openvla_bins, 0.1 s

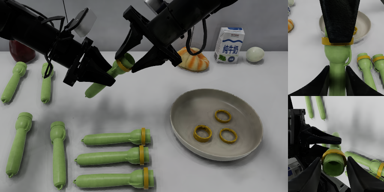R -31 -74 464, -72 52 45, 69 55 47, 37. L -74 -43 494, 80 47 37, -4 67 -74, 20. Camera 429, 1 -73 -68

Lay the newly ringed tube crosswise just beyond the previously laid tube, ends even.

128 128 128 128 128 128 62 128 127 128 129 129 128 15
